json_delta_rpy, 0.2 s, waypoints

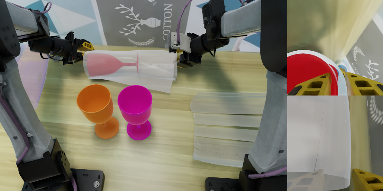R 433 -63 42, 27 63 -73, 93 2 36, 34. L 420 237 60, 36 -72 -60, 87 3 49, 17. Camera -84 -5 568, 55 7 -83, 7 -100 -4

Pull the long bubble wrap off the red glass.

{"right": {"position": {"x": -0.3, "y": 0.2, "z": -3.0}, "rotation": {"roll": -0.4, "pitch": -0.1, "yaw": -0.4}, "grip": 0.31}, "left": {"position": {"x": 0.1, "y": 0.0, "z": 0.1}, "grip": 0.12}}
